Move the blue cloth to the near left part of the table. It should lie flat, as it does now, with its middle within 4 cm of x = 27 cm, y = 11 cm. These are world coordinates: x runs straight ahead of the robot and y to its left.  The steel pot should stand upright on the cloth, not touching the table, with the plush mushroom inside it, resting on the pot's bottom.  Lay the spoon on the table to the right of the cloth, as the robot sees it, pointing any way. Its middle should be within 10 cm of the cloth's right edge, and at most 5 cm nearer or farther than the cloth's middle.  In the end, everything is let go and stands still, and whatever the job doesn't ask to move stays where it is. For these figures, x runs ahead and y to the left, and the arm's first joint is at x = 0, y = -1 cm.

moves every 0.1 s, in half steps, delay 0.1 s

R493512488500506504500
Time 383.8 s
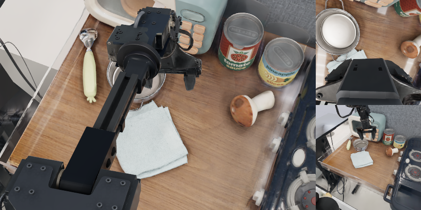C566 R502668334515599500402515509051

R487522477502514506500
R476536464503524510500
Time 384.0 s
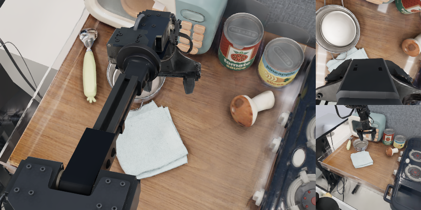C566 R501669332513599498402514511051

R470540460503528510500
R480526473502518508500
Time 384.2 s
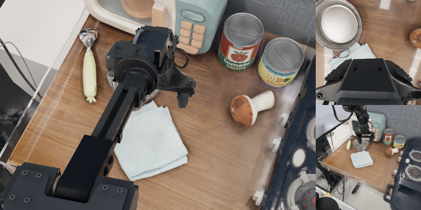C566 R499673328510600498403510521051

R483522479504516508500
R481524481506522508500
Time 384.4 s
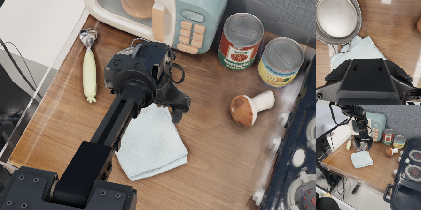C566 R497676326506600497404507527051

R485524479504520508500
R489522487504510504500
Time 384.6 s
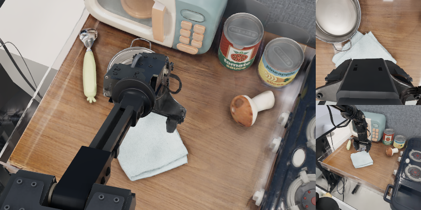C566 R496679323503600497406504534051

R493522492
R494520494
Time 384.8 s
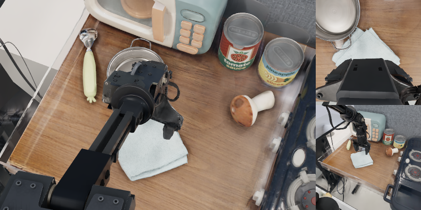C566 R495681322502600498407502536051

R494516496502502500500
R494518496
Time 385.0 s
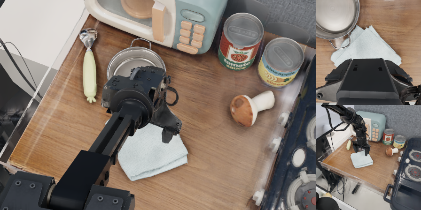C566 R494682321502600498407502536051

R494518496500504502500
R494518498
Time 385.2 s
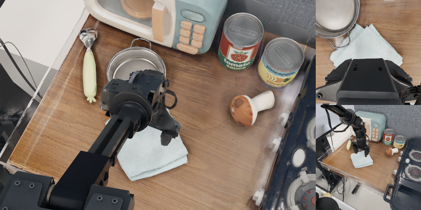C566 R494683320502600499407502537051

R494518498
R496514498
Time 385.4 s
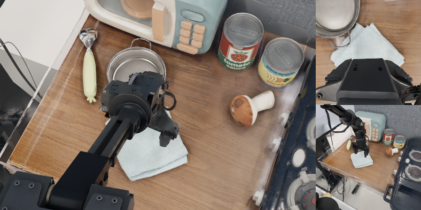C566 R494683320501600499407501538051

R498512498
R498508502
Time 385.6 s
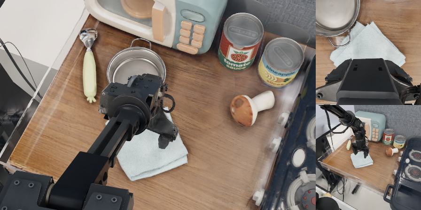C566 R493684320501600499407501538051

R498508502
R500508500
R500508500
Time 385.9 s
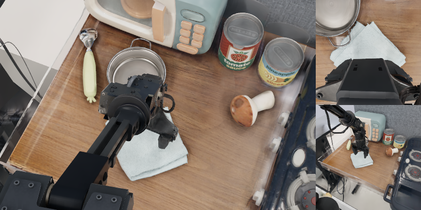C566 R493684320501600499407501538051

R500506500
hold
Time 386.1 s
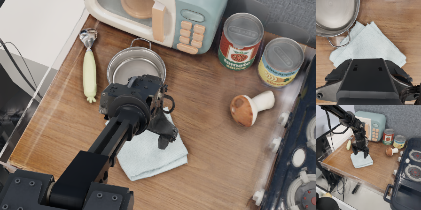C566 R493685320501600499407501538051

hold
hold
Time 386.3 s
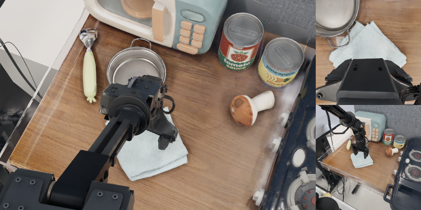C566 R493685320501600499408501538051

hold
R498514500
R498528500
R498532498
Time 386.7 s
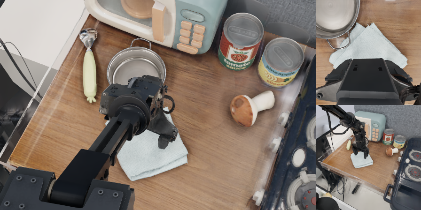C566 R493687320501600500408501538051

R498530496
R492516496500510500500
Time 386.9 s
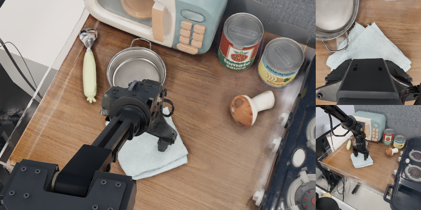C566 R493690320501600500408501539051

R486508493500522500500
R479504491498530500500
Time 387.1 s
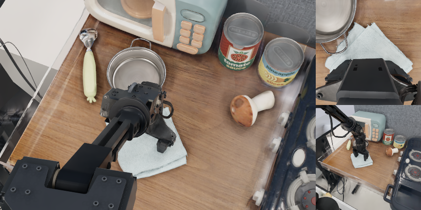C566 R493691321501600501410501544051

R475502488496532500500
R473502486498532500500
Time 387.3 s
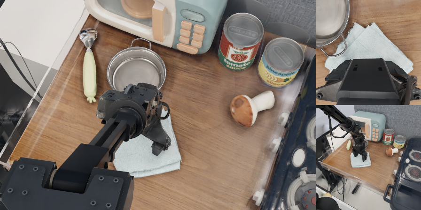C566 R492691320501600501417500556051

R473502486498532500500
R473502486498532500500
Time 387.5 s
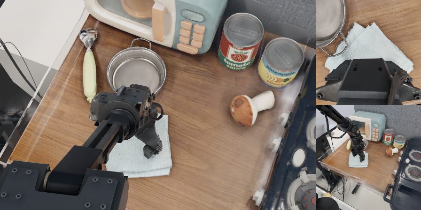C566 R490691320500600501426499567051

R473502486498532500500
R475502486496528500500
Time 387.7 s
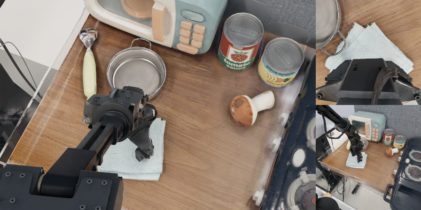C566 R488691319500600501436499577051

R477502487496522500500
R481502487496518500500
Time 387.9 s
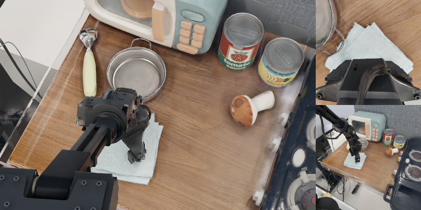C566 R486691319499600501446499584051

R481502487496518500500
R483502487496518498500
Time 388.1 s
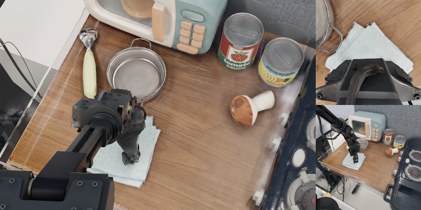C566 R485691318499600501453499588051

R483502487496518498500
R487502487498510500500
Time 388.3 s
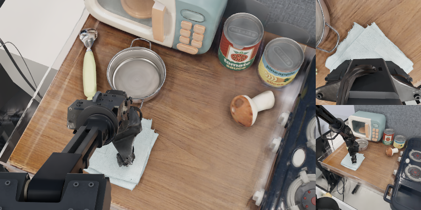C566 R484691318499600501460499592051

R493502490
R496502492
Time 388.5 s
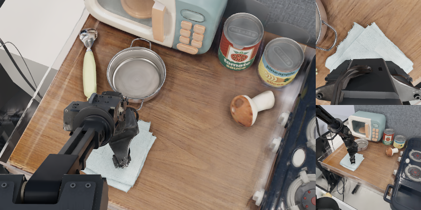C566 R483691317499600501463499593051

R498502492
R498502494
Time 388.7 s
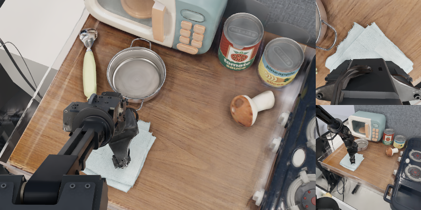C566 R483691317499600501463499593051

R498502492
R496500494
R498502494
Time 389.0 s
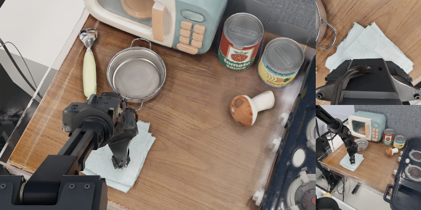C566 R483691317499600501463499593051

hold
hold
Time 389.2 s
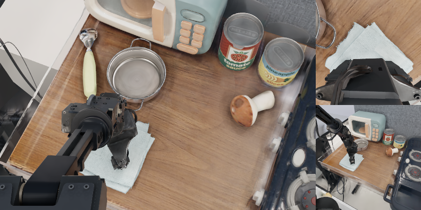C566 R482691317499600501463499593051

hold
R502478500
R502456498
R497446522500494498500
